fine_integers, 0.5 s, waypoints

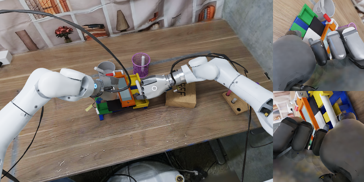R 550 -79 65, 56 27 -78, 10 -96 -27, 33, tips -36 -148 228, -31 -188 228, -10 -145 131, 11 -149 125, 27 -153 115. L 548 95 136, 61 26 -75, 10 -96 -25, 27, tips -28 147 234, -27 181 234, -4 146 139, 19 148 135, 33 153 123. Camera 48 86 875, 53 -15 -83, -27 -96 0
54991,-7904,6529,-27206,-172,-8666,3269,-3552,-14829,22787,-3135,-18810,22842,-968,-14469,13122,1065,-14890,12519,2727,-15263,11471,54792,9493,13592,-27039,-224,-9469,2671,-2786,14671,23438,-2727,18084,23389,-384,14593,13933,1855,14790,13513,3270,15270,12277

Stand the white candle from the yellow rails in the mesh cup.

55172,-7723,6056,-27230,-190,-8664,0,-3123,-15812,22378,-2814,-17752,22490,-968,-14469,13122,1065,-14890,12519,2721,-15283,11456,54791,9504,13585,-27035,-228,-9485,2791,-2785,14677,23437,-2713,18042,23374,-385,14594,13932,1860,14784,13521,3270,15270,12276
